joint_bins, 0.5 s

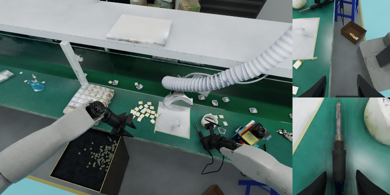R joints -9 -55 52 95 -65 -26 -20, 477 -294 19, 51 14 -85, 27 -96 0, 42. L joints 24 52 -50 -100 13 6 65, 441 121 197, -18 -72 -67, -97 25 -1, 43. Torso joints -205. Base. Camera 160 57 860, 59 0 -80, 1 -100 1

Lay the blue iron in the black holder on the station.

128 129 129 127 129 129 129 16 128 128 128 128 128 128 128 127 128 128 128 128
